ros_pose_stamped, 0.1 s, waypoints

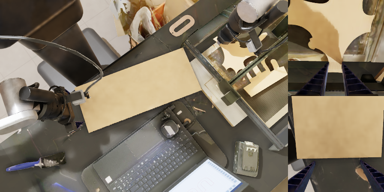R 190 -137 18, 12 32 -94, 94 -35 0, 103. L 364 471 55, -1 0 -100, -3 -100 0, 33. Camera 452 -25 863, -15 14 -98, 66 75 0
right_pose: {position: {x: 0.1898, y: -0.1375, z: 0.0184}, orientation: {x: -0.810, y: -0.560, z: -0.142, w: 0.096}}
right_gripper: {position: 0.1034}
left_pose: {position: {x: 0.3644, y: 0.4707, z: 0.0555}, orientation: {x: -1.000, y: 0.013, z: 0.006, w: 0.001}}
left_gripper: {position: 0.0328}

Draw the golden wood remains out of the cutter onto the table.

right_pose: {position: {x: 0.1895, y: -0.1379, z: 0.0182}, orientation: {x: -0.809, y: -0.563, z: -0.141, w: 0.095}}
left_pose: {position: {x: 0.3658, y: 0.4697, z: 0.0933}, orientation: {x: -1.000, y: 0.017, z: 0.002, w: 0.002}}
left_gripper: {position: 0.0000}
